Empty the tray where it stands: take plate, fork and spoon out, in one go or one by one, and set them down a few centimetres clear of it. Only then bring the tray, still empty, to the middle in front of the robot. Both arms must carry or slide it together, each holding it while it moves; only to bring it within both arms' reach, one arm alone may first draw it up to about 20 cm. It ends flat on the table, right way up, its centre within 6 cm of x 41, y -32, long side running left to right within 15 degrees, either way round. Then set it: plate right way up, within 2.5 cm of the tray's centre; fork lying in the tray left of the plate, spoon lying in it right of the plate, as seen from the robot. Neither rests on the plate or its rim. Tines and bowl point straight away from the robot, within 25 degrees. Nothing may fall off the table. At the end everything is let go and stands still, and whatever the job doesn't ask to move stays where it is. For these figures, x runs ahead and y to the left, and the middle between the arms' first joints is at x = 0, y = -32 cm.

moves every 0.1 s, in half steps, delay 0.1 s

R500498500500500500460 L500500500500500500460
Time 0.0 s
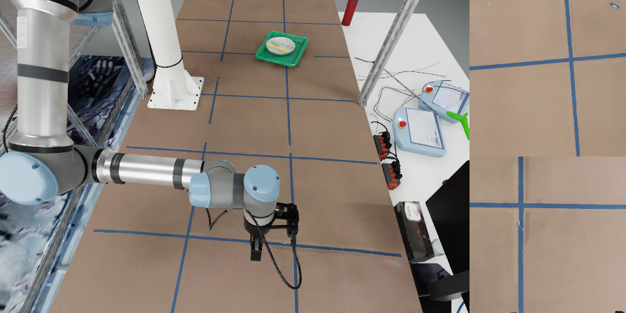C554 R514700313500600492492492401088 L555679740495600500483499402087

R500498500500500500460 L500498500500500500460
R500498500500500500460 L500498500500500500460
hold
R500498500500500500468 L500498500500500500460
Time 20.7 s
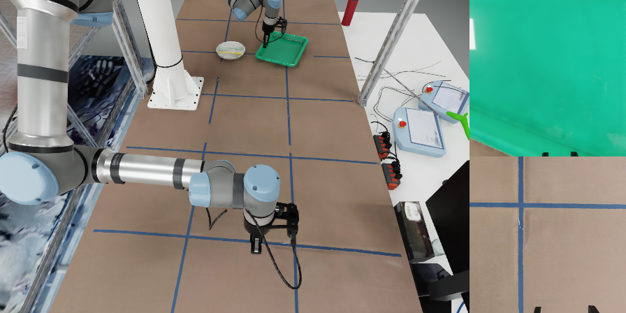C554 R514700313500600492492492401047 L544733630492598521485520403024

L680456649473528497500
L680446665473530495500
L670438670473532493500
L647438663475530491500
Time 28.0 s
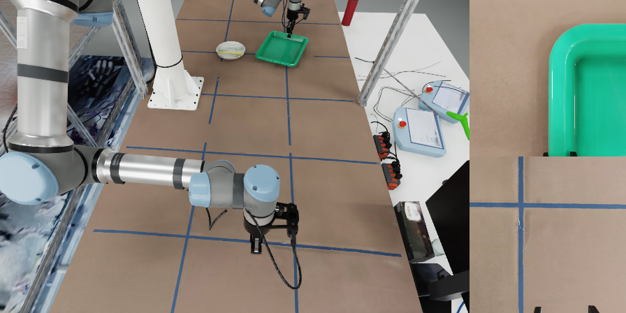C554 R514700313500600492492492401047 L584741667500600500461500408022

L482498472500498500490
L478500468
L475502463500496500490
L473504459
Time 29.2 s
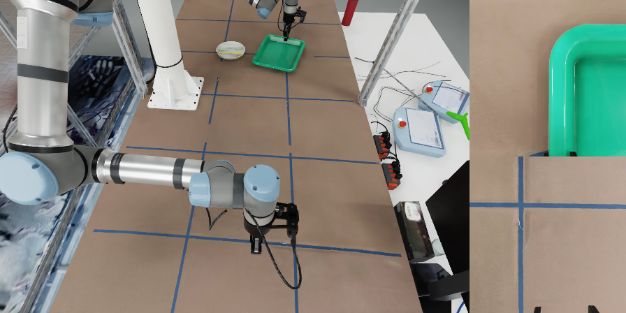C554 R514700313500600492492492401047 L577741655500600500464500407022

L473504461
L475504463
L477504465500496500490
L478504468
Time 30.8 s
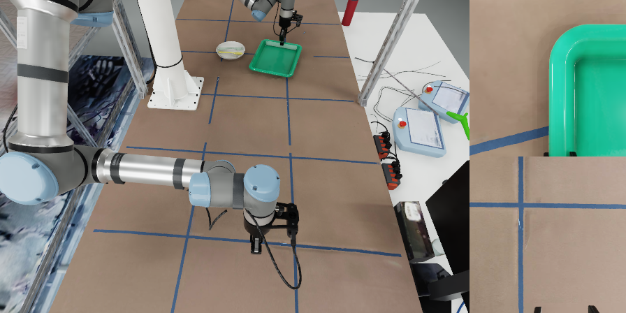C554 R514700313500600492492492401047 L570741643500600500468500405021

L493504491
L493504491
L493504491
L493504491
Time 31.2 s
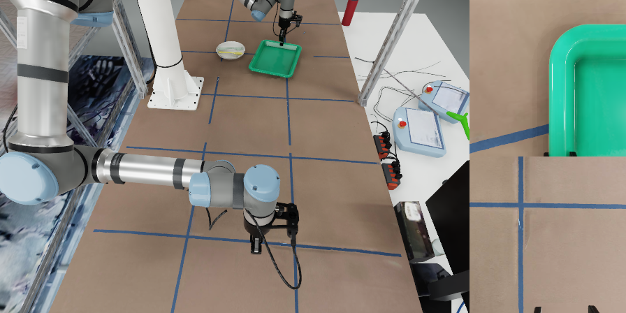C554 R514700313500600492492492401047 L569741642500600500468500405021

L493504491500498500490
L493504491
L493504491
L493504491
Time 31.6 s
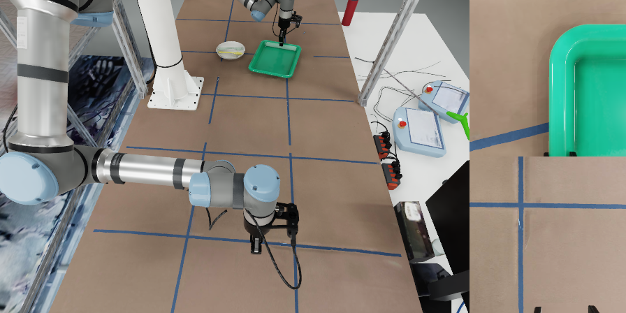C554 R514700313500600492492492401047 L569741641500600500468500405021

L493504491
L493504493
L495504495
L496504497
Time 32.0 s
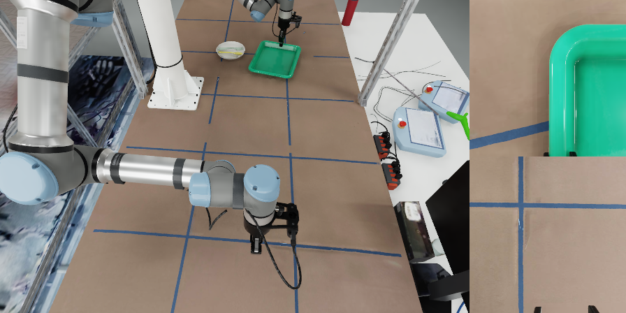C554 R514700313500600492492492401047 L568741641500600500469500405021

L496504499
L496504499
L498502498
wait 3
R511502505
R534508518
R576520543496502500500
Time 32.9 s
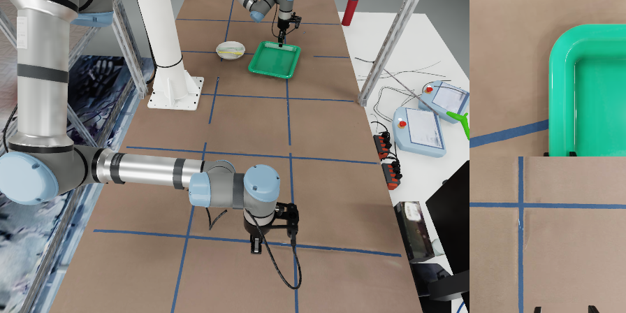C554 R514700314500600492492492401047 L568742640500600500469500405021

R624534575494502503500
R672550620490504503500
R713566673490506503500
R674556650492504501500
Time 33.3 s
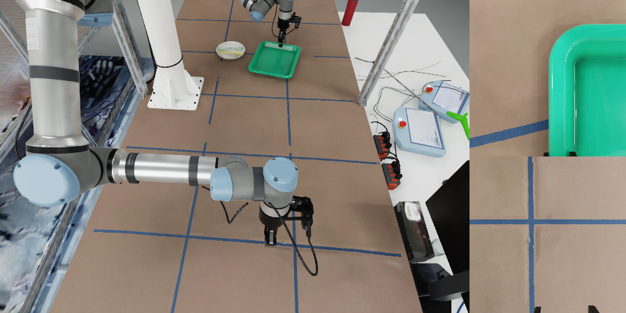C554 R527703321499600490491490401047 L568742640500600500469500405021

R694568699492506501500
R640552656494504499500
R665568721494506499500
R623554676
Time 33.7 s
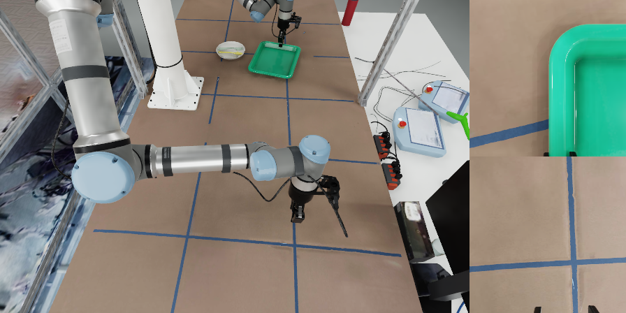C554 R550711342498599487489487402047 L568742640500600500469500405021

R647572758496504499500
R610558706
R626576797498504496500
R592558738
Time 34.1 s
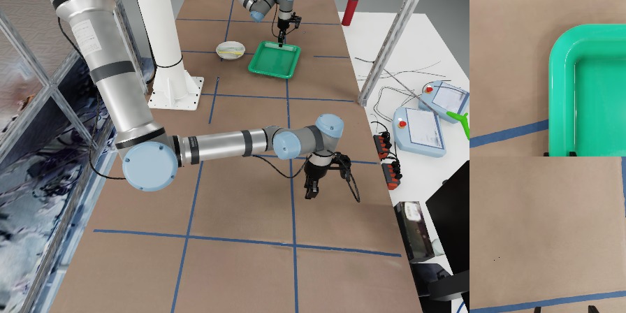C554 R568719371499599485487485402047 L568742640500600500469500405021

R598574834500506496500
R569558765500506498500
R547542702
R539554783502506498500
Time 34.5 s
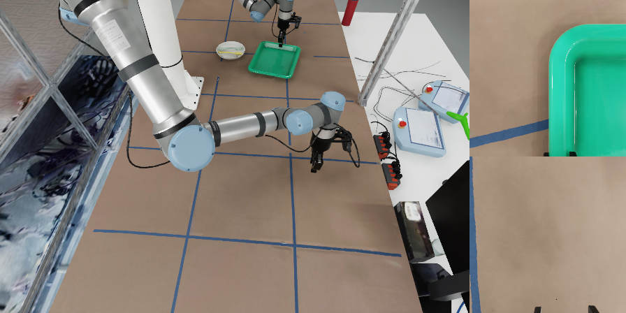C554 R578726401499599485485485402047 L568742640500600500468500405021

R526542725
R515554845505506495500
R507542779505506495500
R501530714504504498500
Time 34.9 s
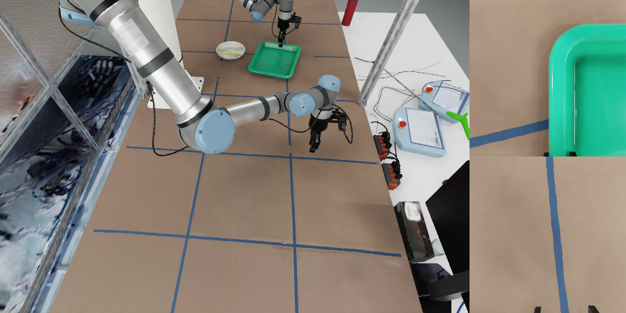C554 R582732432500599485482486403047 L568742640500600500468500405021

R478532795506506497500
R478524730504504498500
R448526841508508497500
R453518772508506499500
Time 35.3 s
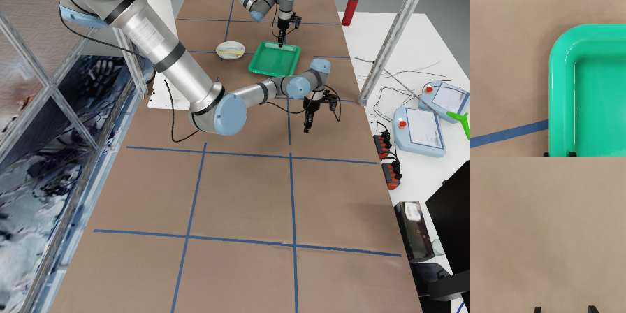C554 R580736463501599487480488403047 L568742640500600500468500405021

R459514707506504499500
R431508771508506499500
R441506709506506499500
R404498794510508499500
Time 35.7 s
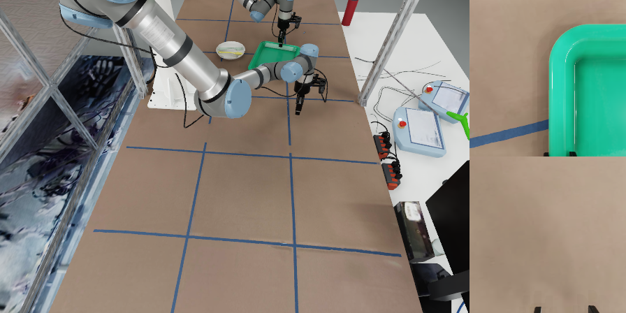C554 R574738498501600490477491403047 L568741640500600500469500405021

R420496732508506499500
R388486782510508501500
R412486715508506501500
R387478744510508501500
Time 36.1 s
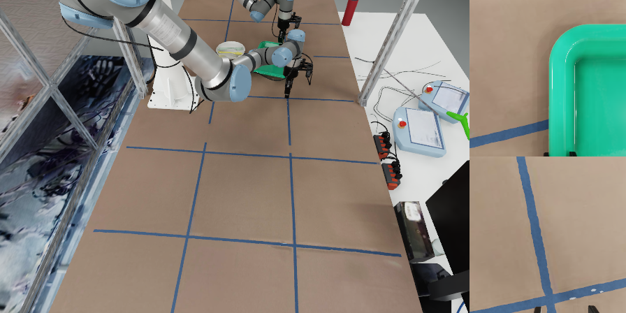C554 R563737529501600494474494404047 L568741640500600500469500405021

R414480682508506501500
R400474696508508501500
R400472684508508501500
R413474656508506501500
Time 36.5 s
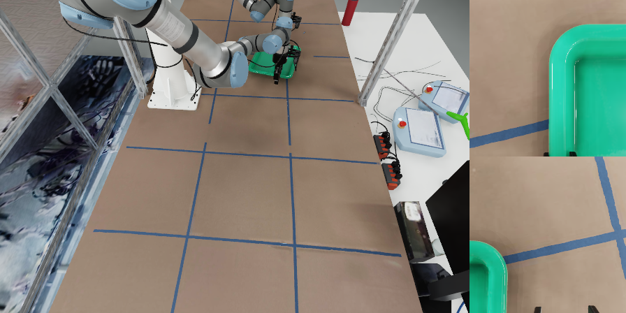C554 R553735550501600497471497404047 L568741640500600500469500405021

R436480613506504501500
R460486569
R478492537
R488496520
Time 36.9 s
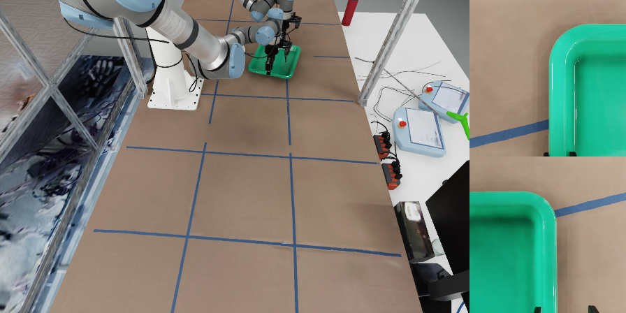C554 R544732565500600500469500405047 L568741640500600500469500405021

R493498511
R497498506
hold
hold
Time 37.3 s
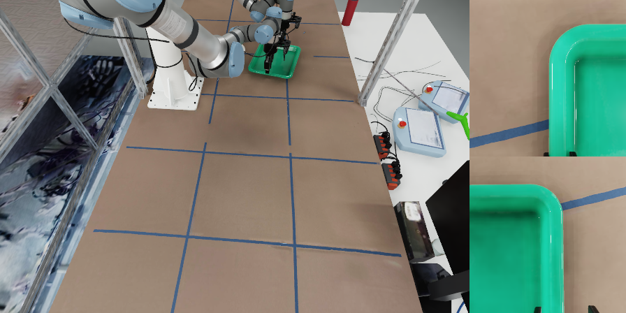C554 R543732567500600500469500405047 L568741640500600500469500405021

hold
hold
R501500496
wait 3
R501502496
R501502496
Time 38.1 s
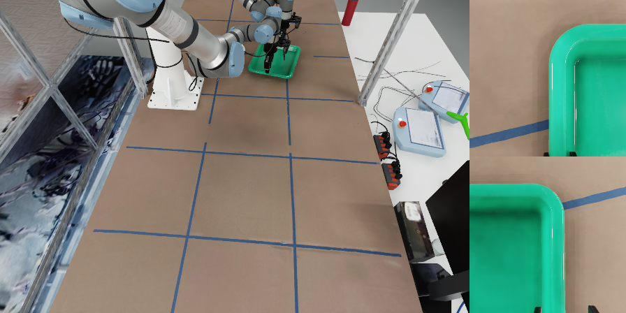C554 R543732567500600500469500405047 L568741640500600500469500405021

hold
hold
hold
hold
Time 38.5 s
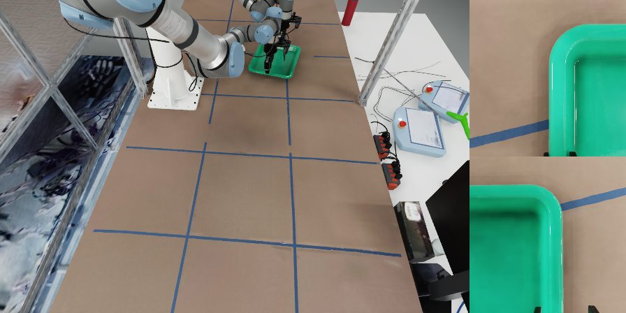C554 R543732566500600500469500405047 L568742640500600500469500405021

hold
R503508506
R503514508
R505520509
R506520515
R506520515
R504520516
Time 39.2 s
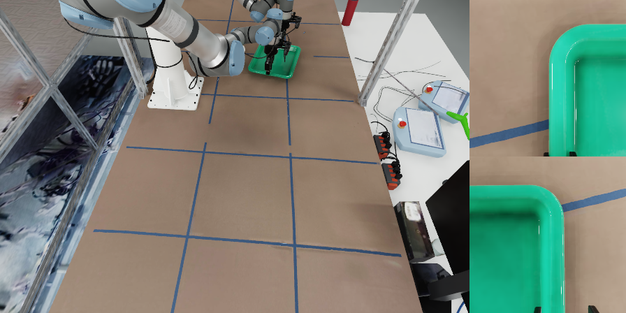C554 R545735567500600500469500405047 L568742640500600500469500405021

R502518514
R500516512
R499516510
R497514508
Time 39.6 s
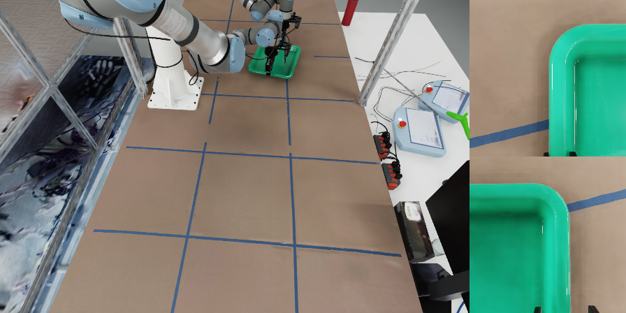C554 R545737567500600500469500405047 L568742640500600500469500405021

R497512508
R497512506
R497510506
R497510506
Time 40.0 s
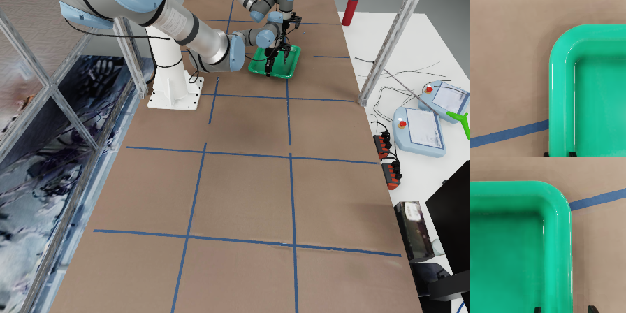C554 R545739568500600500469500405047 L568742640500600500469500405021

R497508506
R497508506
R497508506
R497508506
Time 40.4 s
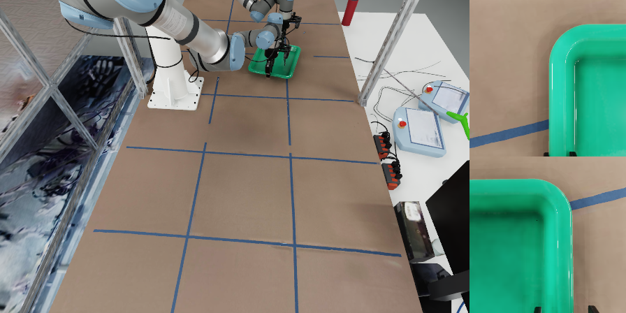C554 R545740568500600500469500405047 L568742640500600500469500405021

R497508506
R497506506
R497506506
R497506506
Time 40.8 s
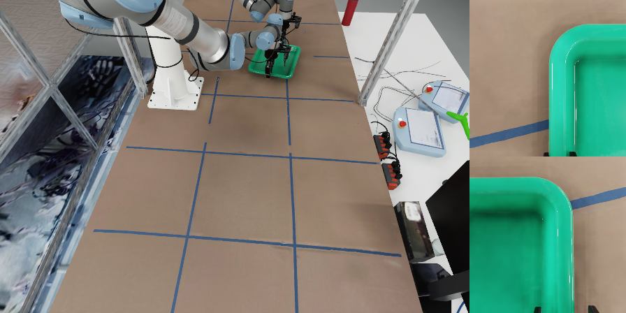C554 R545741568500600500469500405047 L568742640500600500469500405021

R497506506
R495506507
R495504509
R495502509
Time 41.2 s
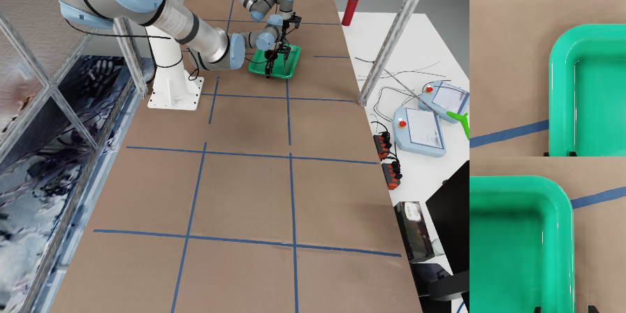C554 R545742568500600500469500405047 L568742640500600500469500405021

R497502506
R497500506
R497500506
R497498506
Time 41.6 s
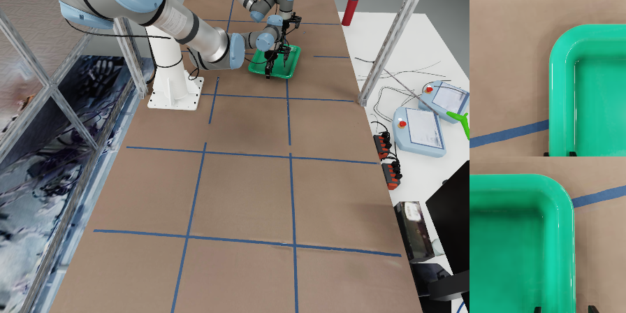C554 R545742568500600500469500405047 L568742640500600500469500405021

R497498504
R498500502
hold
hold
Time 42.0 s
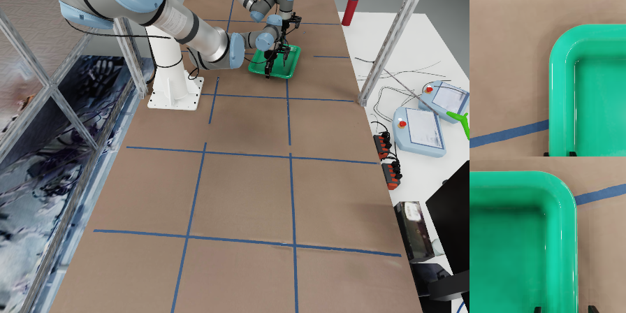C554 R545742568500600500469500405047 L568742640500600500469500405021

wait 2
R502498500500502500460
R502498500500502500460
R502498500500502500460
hold
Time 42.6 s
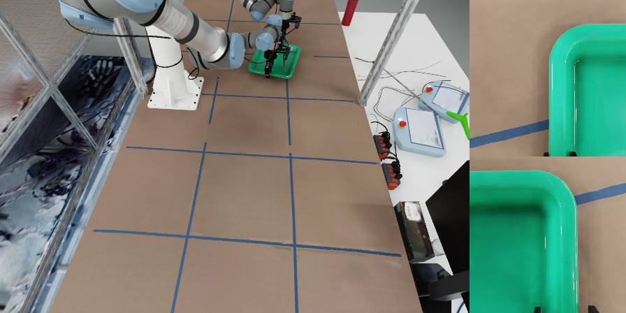C554 R545742569500600500469500405037 L568742640500600500469500405021

R502498500500500500463
R500500496498500500474
R500500496498500500474
R500500498498500500474
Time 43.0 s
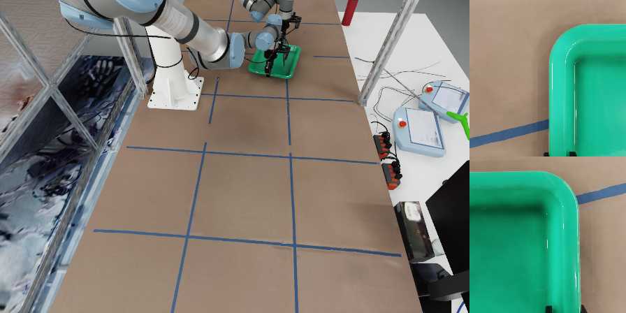C554 R545742569500600500468500405027 L568741640500600500468500405021

hold
hold
R502502498
R502502498
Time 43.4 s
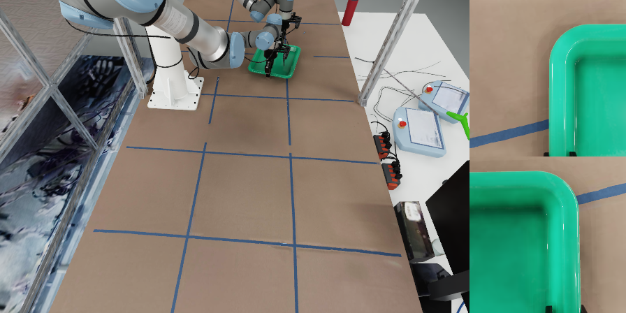C554 R545741569500600500468500405027 L568741640500600500468500405021

R502502498
R500502498
R500502498
hold
